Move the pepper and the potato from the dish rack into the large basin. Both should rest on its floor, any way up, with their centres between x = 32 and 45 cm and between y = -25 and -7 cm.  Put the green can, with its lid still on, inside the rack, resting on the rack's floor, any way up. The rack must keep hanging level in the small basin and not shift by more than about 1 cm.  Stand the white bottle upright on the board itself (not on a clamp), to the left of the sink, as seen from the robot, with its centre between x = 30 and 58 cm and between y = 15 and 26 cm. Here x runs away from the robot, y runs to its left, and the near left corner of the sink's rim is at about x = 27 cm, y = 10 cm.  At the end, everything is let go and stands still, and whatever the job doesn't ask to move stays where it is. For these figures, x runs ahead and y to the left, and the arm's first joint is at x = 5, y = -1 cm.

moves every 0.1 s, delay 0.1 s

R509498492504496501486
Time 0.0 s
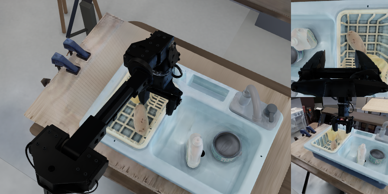C563 R505674336498597474413511548056

R518495487509493500486
R531495476512489500492
R540493468515486500500
R540494467514489500500
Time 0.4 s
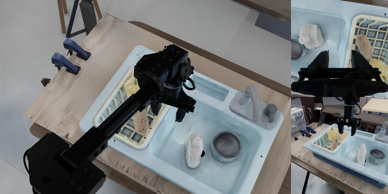C563 R512673329498599484405503532043

R537494469512492499500
R527501478509495500500
R519506486506498500500
R510505494503499500500
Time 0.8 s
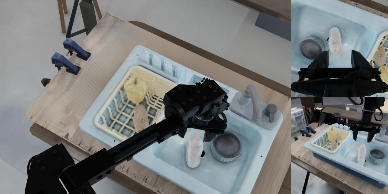C563 R524672318497600498402497519043

R504502499
R502500503
R501500503
R501500503
R501500503
R501500503
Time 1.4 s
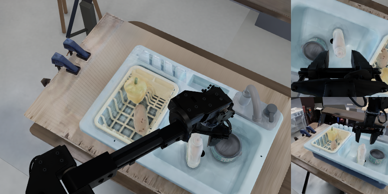C563 R525673317497600500402497519043

hold
hold
R499510503
R497520505500499499500
R496520502
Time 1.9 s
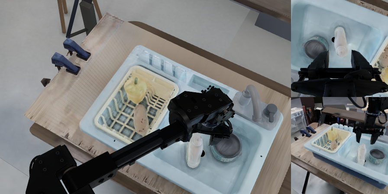C563 R526675318499600501402498519043

R496514501
R498507501499499501460
R499503501499500501460
R499501501500500500473
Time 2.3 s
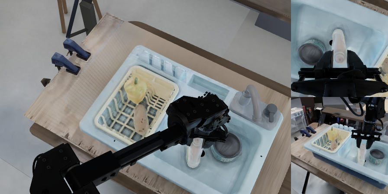C563 R525680318498600500402498518023

R499500501500500500484
R499500501500500500485
R499500501500500500485
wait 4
R498483501
R498467501500499499490
R487452508
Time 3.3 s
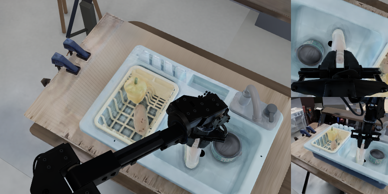C563 R524678318496600499402496517016

R477442513502499497490
R461456520501497497490
R449472525499495498490
R442486531500493499490
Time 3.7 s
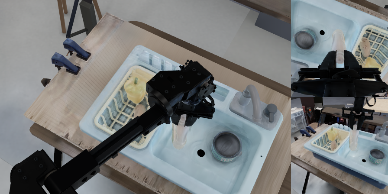C563 R513661324497600500401497516016

R440495534502493498490
R438501533500493498490
R438504533499493499490
R437501534501493499490
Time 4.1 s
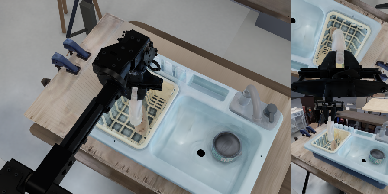C563 R490659336497600499401497511016

R438498536502492499490
R439506535501492499490
R439514533501493499490
R450534524499494499490
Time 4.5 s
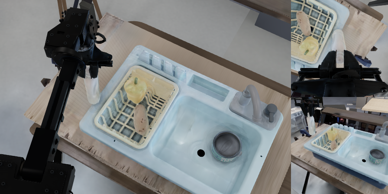C563 R466661349497600500400497504016

R462549517498495499490
R478552509498498499490
R488552504
R494537501
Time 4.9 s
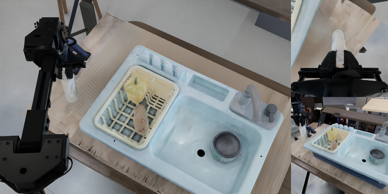C563 R452679356497600501400497499016

R497524500
R499511500
R501504500
R502500501
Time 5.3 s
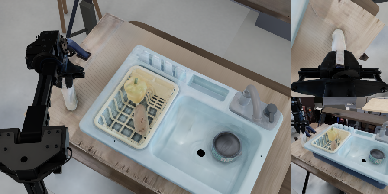C563 R451687356497600499400497499016

R502500501
R502500501
R502500501
R502500501
R502500501
hold
R501501500500500500527
R501500500500500500527
